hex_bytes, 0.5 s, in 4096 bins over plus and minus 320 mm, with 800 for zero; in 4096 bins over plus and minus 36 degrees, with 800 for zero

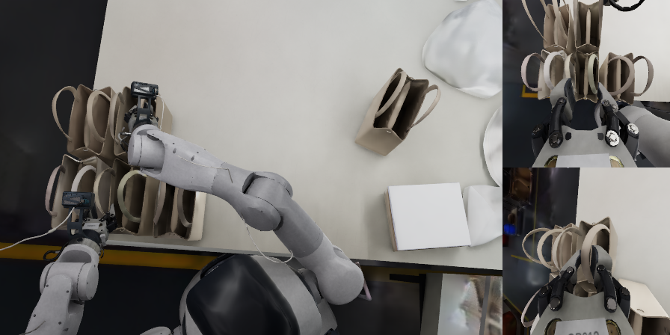R -332 1155 438, -32 63 70, 90 44 2, 16. L -387 1082 140, 1 67 74, 100 0 -1, 41. Camera 1510, 0 97 22, 100 0 0

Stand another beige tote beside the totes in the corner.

7EE80A80D806818805AE0800800800800800800AD6
